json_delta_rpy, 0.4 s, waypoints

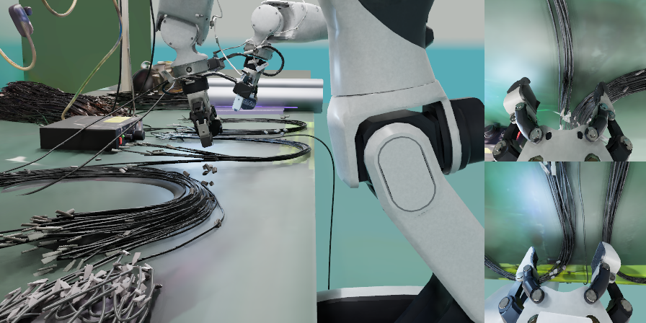R 269 -306 87, 32 4 -95, -14 -99 -9, 103. L 319 25 58, -25 -1 -97, -4 100 0, 103. Camera 194 1339 292, 4 -98 -21, -100 -4 0

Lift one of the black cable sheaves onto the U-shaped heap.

{"right": {"position": {"x": -28.6, "y": 25.3, "z": 4.1}, "rotation": {"roll": 0.0, "pitch": 2.2, "yaw": -10.0}}, "left": {"position": {"x": -20.2, "y": -2.9, "z": -43.3}, "rotation": {"roll": -0.1, "pitch": -4.5, "yaw": -1.5}, "grip": 0.85}}
